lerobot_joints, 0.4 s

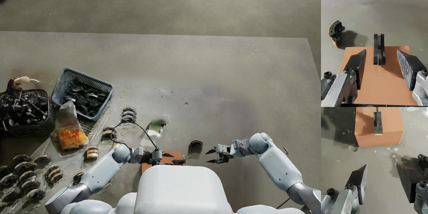R joints -43 36 -17 77 12 11 -63, 357 -200 148, -4 70 -72, 100 6 0, 42. L joints 51 -56 16 -73 -11 -12 49, 343 -13 118, 5 -88 -47, -100 -6 0, 42. Camera -1 30 1442, 45 2 -89, 3 -100 -1
{"right_j1.pos": -42.8, "right_j2.pos": 36.1, "right_j3.pos": -17.3, "right_j4.pos": 77.3, "right_j5.pos": 12.4, "right_j6.pos": 11.0, "right_j7.pos": -62.5, "right_grip.pos": 41, "left_j1.pos": 51.3, "left_j2.pos": -56.3, "left_j3.pos": 16.2, "left_j4.pos": -73.4, "left_j5.pos": -11.4, "left_j6.pos": -12.1, "left_j7.pos": 48.7, "left_grip.pos": 41}

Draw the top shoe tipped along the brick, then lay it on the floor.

{"right_j1.pos": -42.8, "right_j2.pos": 36.1, "right_j3.pos": -17.3, "right_j4.pos": 77.3, "right_j5.pos": 12.4, "right_j6.pos": 11.0, "right_j7.pos": -62.5, "right_grip.pos": 41, "left_j1.pos": 50.3, "left_j2.pos": -60.9, "left_j3.pos": 17.7, "left_j4.pos": -69.0, "left_j5.pos": -9.1, "left_j6.pos": -12.4, "left_j7.pos": 46.6, "left_grip.pos": 42}
